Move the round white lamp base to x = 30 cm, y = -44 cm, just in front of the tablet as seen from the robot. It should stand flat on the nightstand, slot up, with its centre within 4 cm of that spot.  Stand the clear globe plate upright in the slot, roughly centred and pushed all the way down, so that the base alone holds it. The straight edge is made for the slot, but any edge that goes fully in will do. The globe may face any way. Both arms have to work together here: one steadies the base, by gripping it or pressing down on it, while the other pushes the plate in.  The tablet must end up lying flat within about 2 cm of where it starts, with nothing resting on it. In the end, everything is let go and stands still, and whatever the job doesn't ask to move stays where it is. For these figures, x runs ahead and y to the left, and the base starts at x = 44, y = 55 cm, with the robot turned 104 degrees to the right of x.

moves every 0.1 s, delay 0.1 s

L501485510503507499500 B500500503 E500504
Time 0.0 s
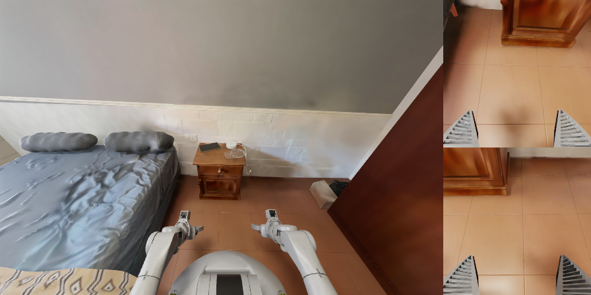C533 R565710353498585552600503499119e555607233 L458711351504586552600496499118e441607231 E500533

L503471520506515497500
L501465525507518497500
L499464526507518498500
L500462527508518498500
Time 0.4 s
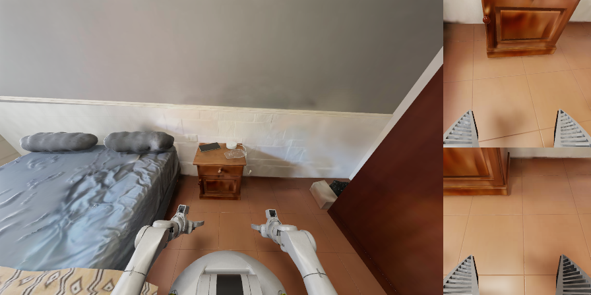C533 R565710353498585552600503499119e555607233 L459701358518581555598492479119e430605234 E500533

L500462527508518498500
L501462527508518498500
L501463527507518498500
L500463527507518498500
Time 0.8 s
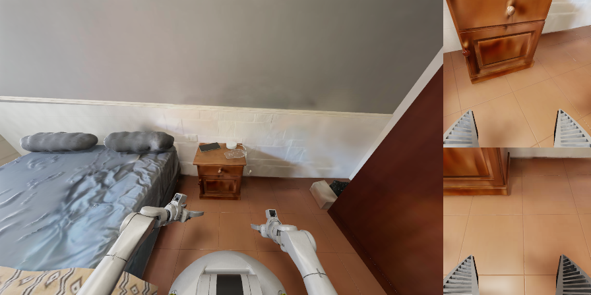C533 R565710353498585552600503499119e555607233 L461684369538573556587492452119e415598242 E500533

L500462528508518497500
L500463528508517497500
L500463528508517498500
L500461528508518498500
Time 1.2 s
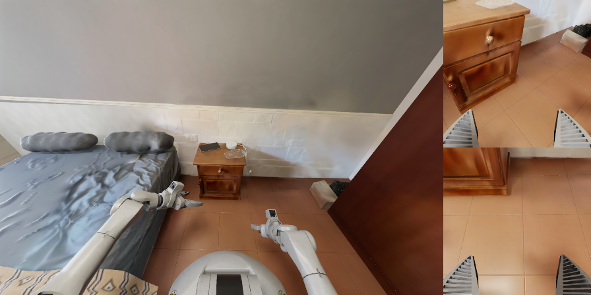C533 R565710353498585552600503499119e555607233 L462672378553567552574493433119e407591252 E500533

L500460529508518497500
L499460530508517497500
L500459530508517497500
L499472521506510498500
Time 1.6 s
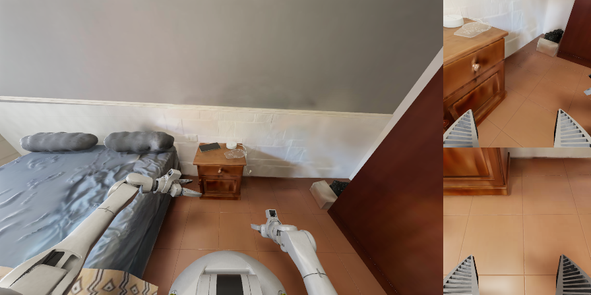C533 R565710353498585552600503499119e555607233 L464659387568559542554497416119e403584267 E500533

L497486512503502500500
L499498501
hold
hold
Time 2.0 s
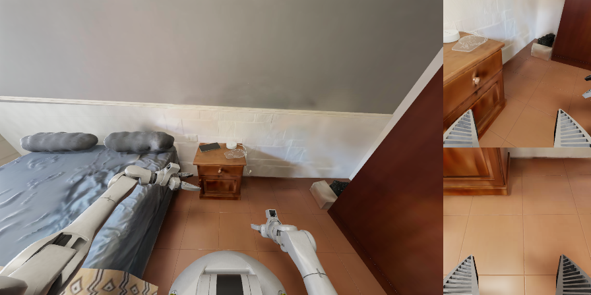C533 R565710353498585552600503499119e555607233 L464653391571557541550500413118e403581273 E500533

R487485515504495501500e504501502
R449446547512482503500e516503506
R400401566521465505500e531504511
R431427543515475503500e523503509
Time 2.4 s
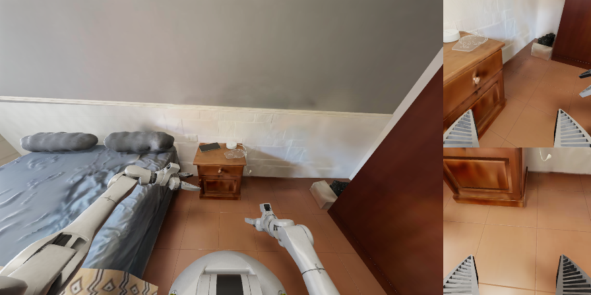C533 R549697364484579559598506518119e559608234 L463653391571557541550500413118e403580273 E500533

R420424518514471502500e528502510
R380411488515458503500e538500512
R419437487511471502500e528500509
R447460473507477500500e525498507
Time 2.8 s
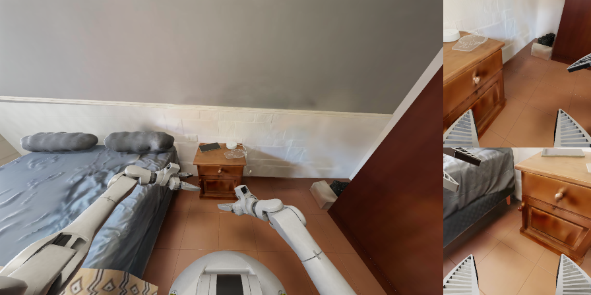C533 R506663367449564558577503564119e571608238 L463653391571557541550500413118e403580273 E500533

R449469466505478500500e521498506
R472480481504488500500e512499504
R498494499
hold
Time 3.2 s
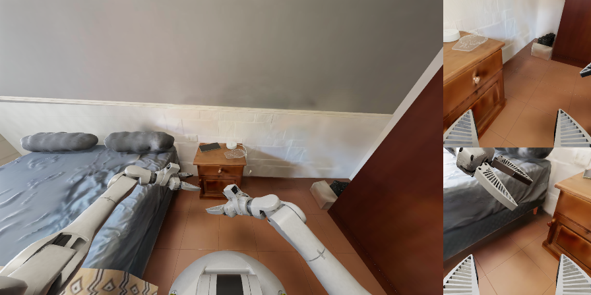C533 R494655359439562550564500577119e577608240 L463653391571557541550500413118e403580273 E500533

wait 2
B505500498
B510500497
B515499497
B519499497
B521499496
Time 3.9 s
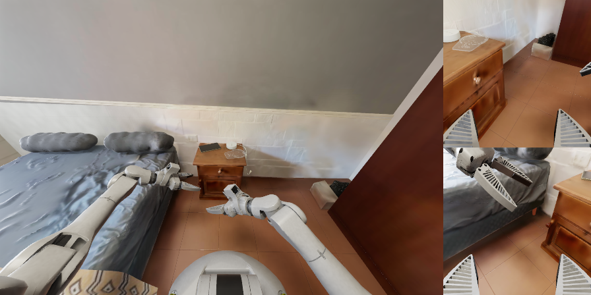C533 R494655359439561550564500577119e577608240 L463653391571557541550500413118e403580274 E500533

B522499496
B522499496
B523498495
B523498495
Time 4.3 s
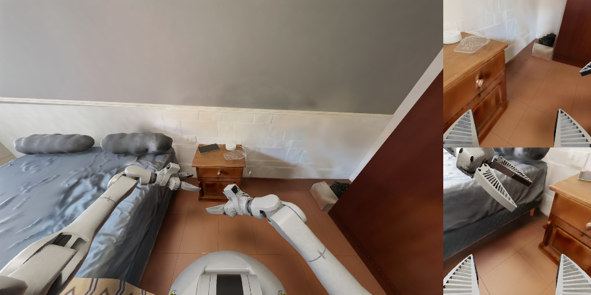C533 R489657357440561551565500576119e570610237 L458655390571557540549500413118e397582273 E500533

B523498496
B523498496
B522498496
B522498496
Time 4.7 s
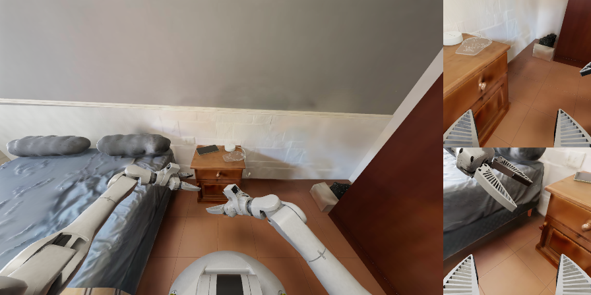C533 R488654359440561552565500576119e568607238 L458652392572557540548500412118e395579275 E500533

B522497496
B522497496
B522497495
B523497495
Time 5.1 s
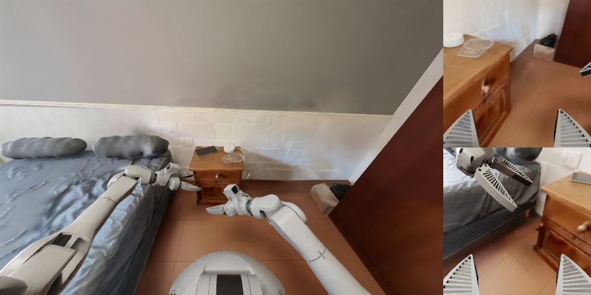C532 R495656362440561551565500576119e576609242 L465654395572557540548500412118e403581278 E500533

B523498496
B523498496
B523498496
B522497496
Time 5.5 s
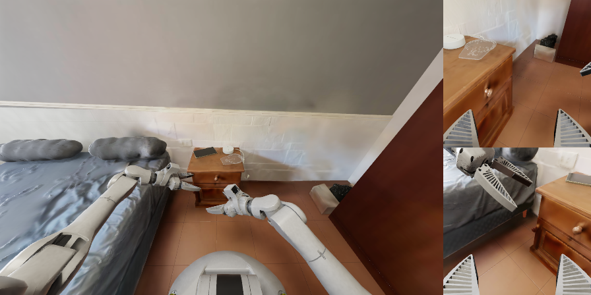C533 R488653360440561551564500577119e571606241 L458651393571557541549500413118e397579276 E500533

B522497496
B522497495
B522497495
B523498495
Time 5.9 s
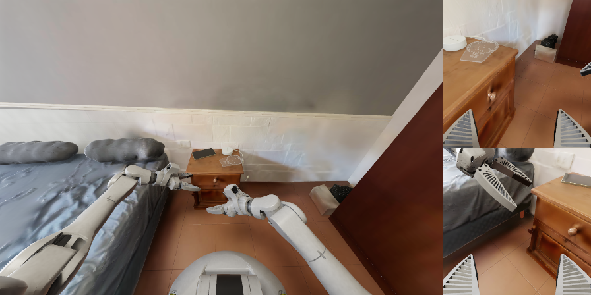C533 R492657357440561551564500577119e574610238 L462655390571557541549500413118e401583272 E500533

B523498496
B523498496
B523498496
B523497496
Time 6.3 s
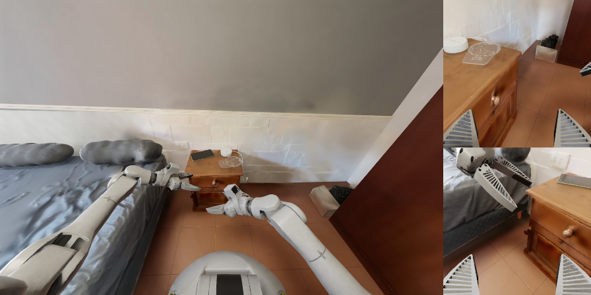C533 R494656357439561551564500577119e577609238 L463654389571557541550500413118e403581272 E500533

B522497496
B522497496
B522497496
B522498495
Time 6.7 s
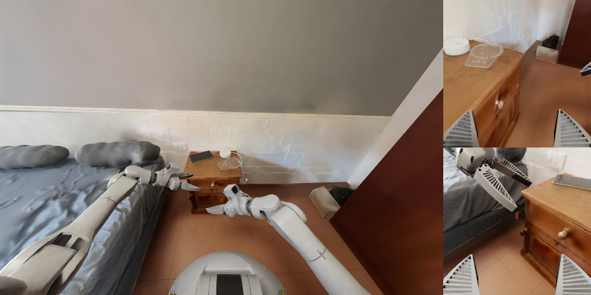C532 R491655359439561550564500577119e575608240 L461653391571557541550500413118e401581273 E500533

B523498495
B523498496
B523498496
B523498496
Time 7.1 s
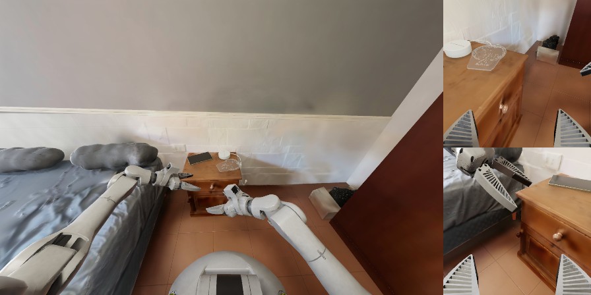C533 R493658358439561550564500577119e576611238 L462656390571557541550500413118e403584272 E500533

B523497496
B522497495
B522497495
B522497496
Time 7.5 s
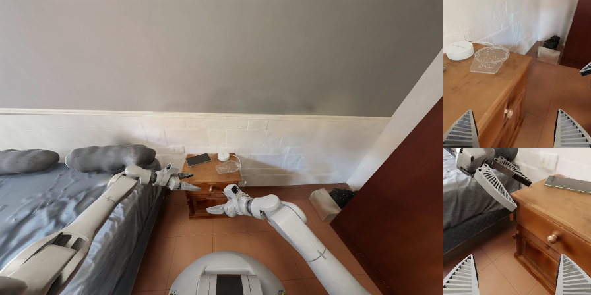C533 R488660354440561551564500577119e570613234 L457659387571557541549500413118e397586269 E500533

B522498496
B523498496
B523498496
B523498495
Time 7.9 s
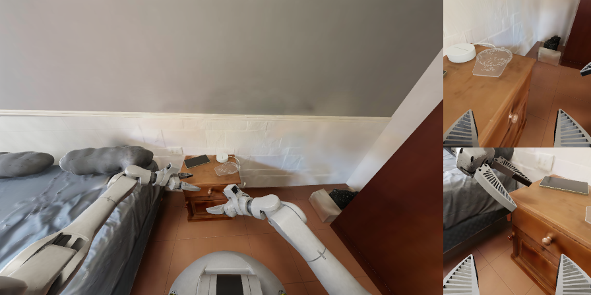C532 R487654361440561551565500576119e569607240 L457652393571557540549500413118e396579276 E500533

B523497495
B523497496
B523497496
B523498496
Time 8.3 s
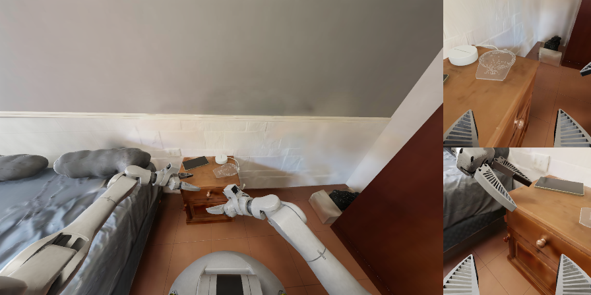C532 R494655358440561551565500576119e576608238 L464653391571557540549500413118e403580274 E500533

B523498496
B522498495
B522498496
B522498496
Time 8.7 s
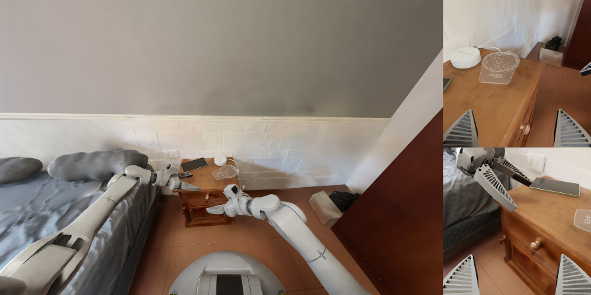C533 R493655358439561551564500577119e575608239 L462653391571557541550500413118e402580273 E500533

B522498496
B523497496
B523497495
B523497495
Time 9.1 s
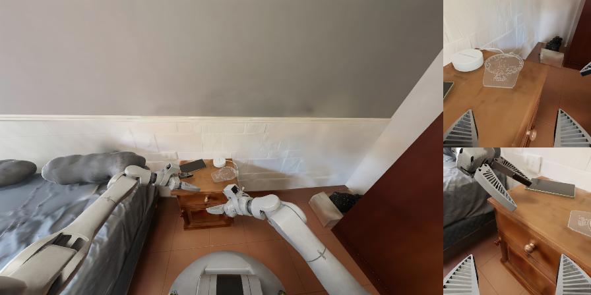C533 R491659353440561551564500577119e573612233 L460657385571557541549500413118e400584268 E500533

B523497496
B523498496
B522498496
B522498496
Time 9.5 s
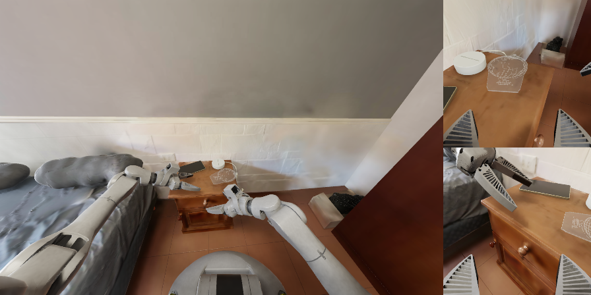C533 R491658358440561551565500576119e572611237 L461656391572557540549500413118e399583274 E500533

B522498496
B523498495
B523498495
B523498495
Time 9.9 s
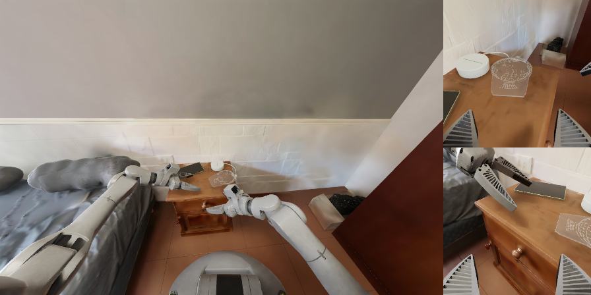C532 R491656359440561551565500576119e572609238 L461654391571557540549500413118e399582274 E500533

B523497496
B523497496
B522497496
B522498496
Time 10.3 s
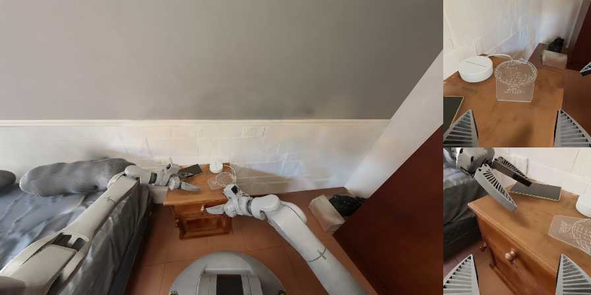C533 R492656359440561551564500577119e574609239 L462654391571557540549500413118e401581274 E500533

B522498496
B523498496
B523498496
B523498495
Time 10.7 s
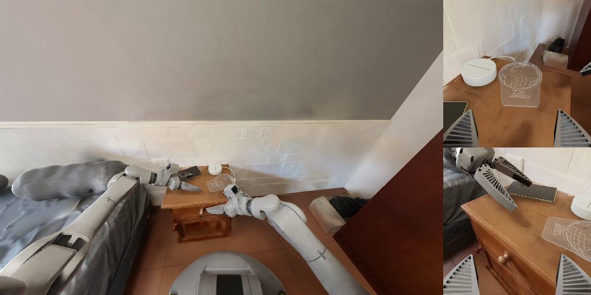C533 R492658357439561550564500577119e575611238 L461656390571557541550500413118e401584272 E500533

B523498495
B523498495
B523497496
B523497496
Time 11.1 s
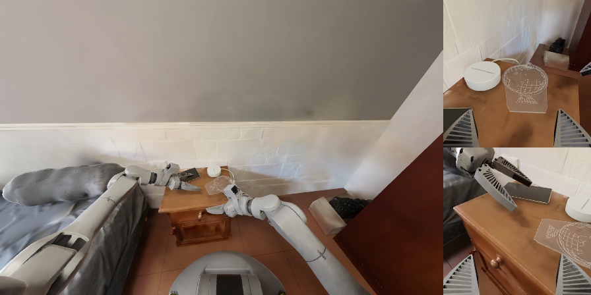C532 R495658359439561551564500577119e577611239 L465656391571557541549500413118e404584274 E500533

B523497496
B523498496
B522498496
B522498496
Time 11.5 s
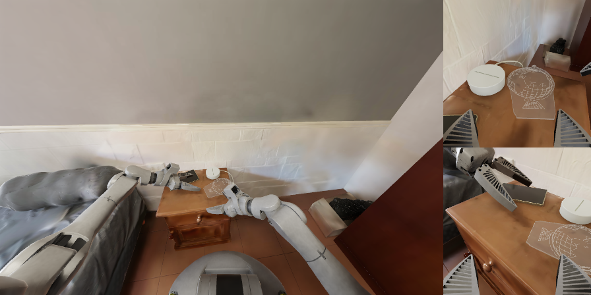C534 R490658357439561550564500577119e573611238 L459656389571557541550500414118e400583271 E500533

B522498495
B523498495
B523498495
B523498496
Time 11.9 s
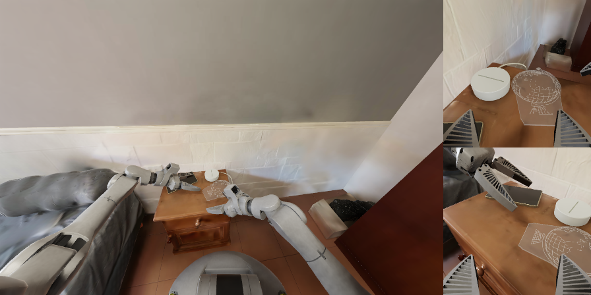C533 R492657359439561551564500577119e575610239 L462655391571557541550500413118e402582273 E500533

B523498496
B523498496
B523497496
B523497496
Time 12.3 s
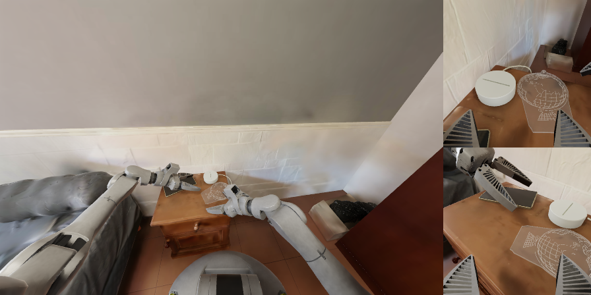C533 R492657358439561550564500577119e575610238 L462655390571557541550500413118e401582272 E500533

B523497496
B523498496
B523498496
B522498495
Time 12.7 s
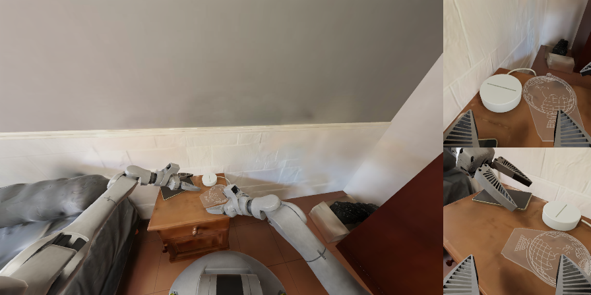C533 R491658359439561550564500577119e575611240 L461656391571557541550500413118e401584273 E500533

B522498495
B522498496
B523498496
B523498496
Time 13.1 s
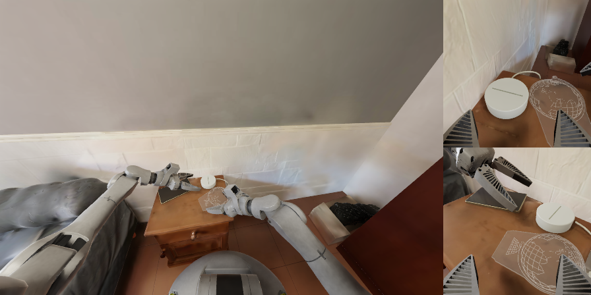C533 R493656358439561550564500577119e576609238 L462654390571557541550500413118e402582272 E500533

B523498496
B523498496
B523498495
B523498496
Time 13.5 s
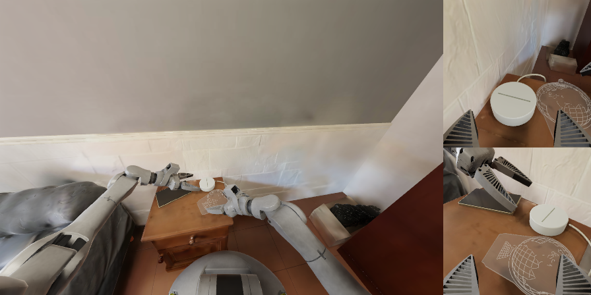C533 R490658358439561551564500577119e572611239 L459656391571557541550500413118e399584273 E500533

B523498496
B523497496
B517498497
B512498498
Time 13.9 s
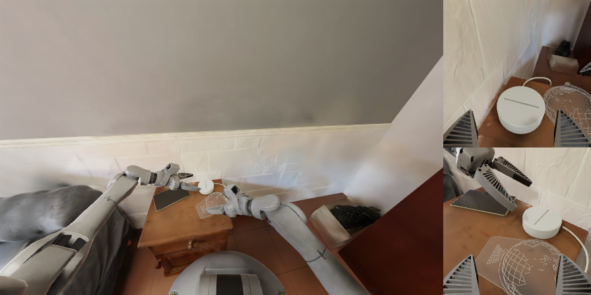C533 R494653359440561551564500577119e576606239 L464652392571557540549500413118e403579274 E500533

B508498498
hold
hold
hold
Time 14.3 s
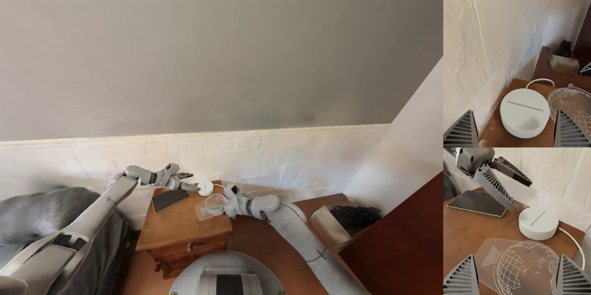C533 R492657358440561551565500576119e573610237 L462655391572557540548500413118e400582274 E500533

hold
hold
R496504502499500498460
R492508505497500497460
R492509509497500496476
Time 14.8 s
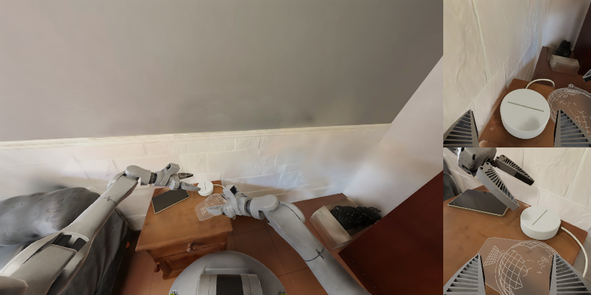C533 R490658357440563550565500576087e572610238 L462655390572557540549500413118e400582274 E500533

R492508511498501496500
R492508510498501496500
R491508509497501496500
R492507510497501496500
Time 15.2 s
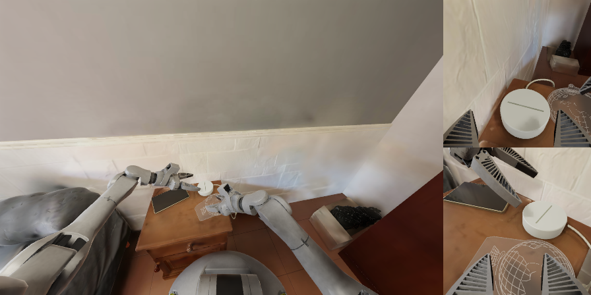C533 R486663360444569547565501576074e568610246 L462655390572557540549500413118e400582274 E500533

R495504508498500497500
R495505508499500497466
R493508507498501496466
R491508508497501496483
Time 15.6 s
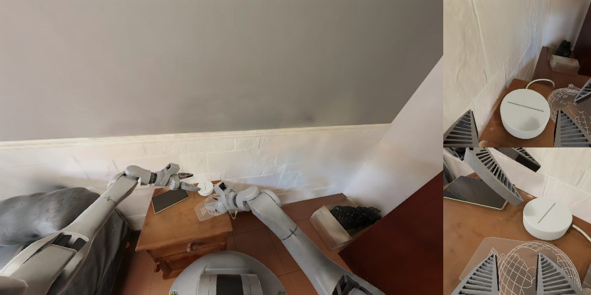C533 R484665362447572545565500576047e564610251 L462655390572557540549500413118e400582274 E500533

R491508509497500497500
R492508510498500496500
R494506507498501497500
R498506505
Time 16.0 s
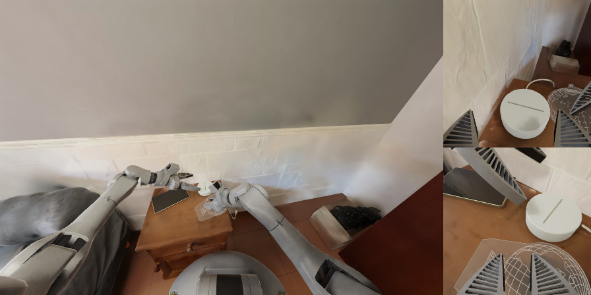C533 R480669364450576542565501576039e559609257 L462655390572557540549500413118e400582274 E500533

R502509502
R504510500
R506510499
R511507496
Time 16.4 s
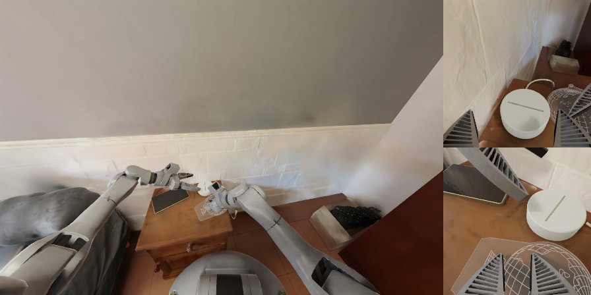C533 R479672364450576542565501576039e558608257 L462655390572557540549500413118e400582274 E500533

R516507493
R516507492
R516507491
R517507490
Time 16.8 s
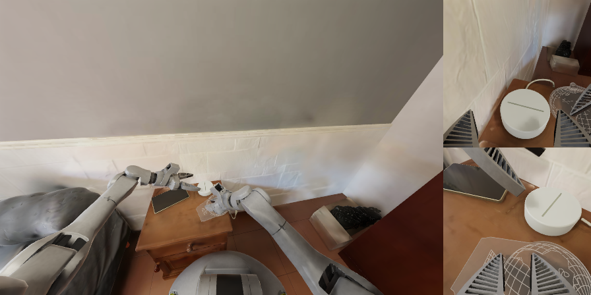C533 R482672363450575543565500576039e561609254 L462655391572557540549500413118e400582274 E500533

R517507489
R515507490
R514507490
R514507491
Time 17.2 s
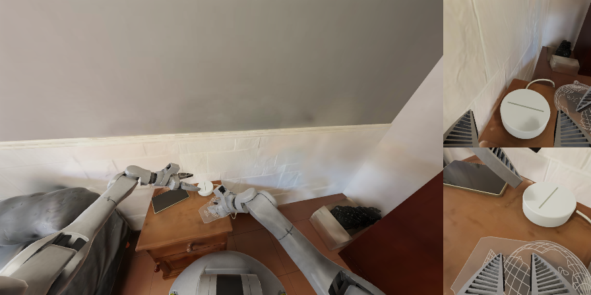C533 R486672360450575543565500576039e564610251 L462655391572557540549500413118e400582274 E500533

R513507491
R512507492
R511507492
R511507493
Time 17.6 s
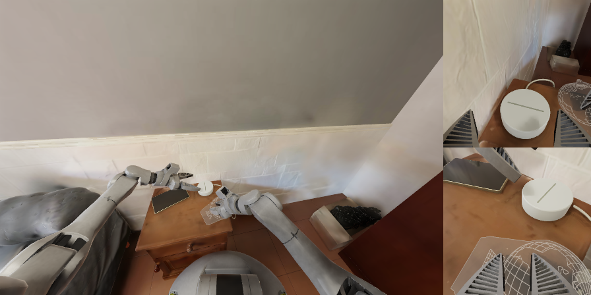C533 R489672358450575543565500576039e567610249 L462655391572557540549500413118e400582274 E500533

R510507493
R509507494e498501495
R509507494e498501495
R508507494
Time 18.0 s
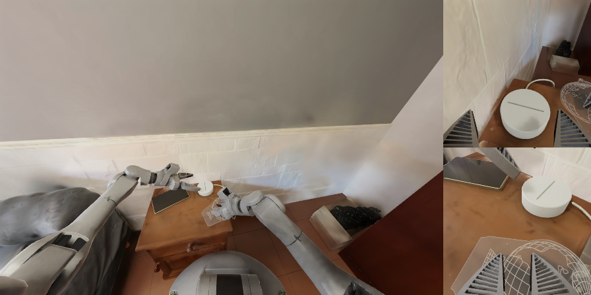C533 R491672357450575543565500576039e567610247 L462655391572557540549500413118e400582274 E500533

R509507494
R509507494
R509507495
R509507496
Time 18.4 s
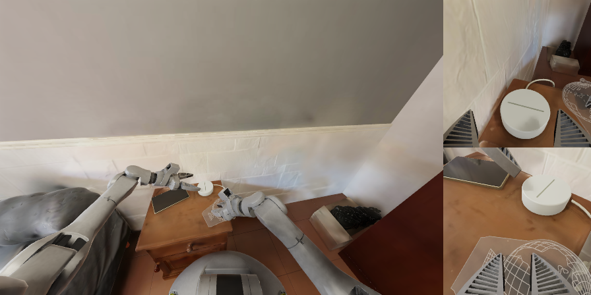C533 R492672356450575543565500576039e568610246 L462655391572557540549500413118e400582274 E500533

R509507496
R509507496
R509507495
R509507495
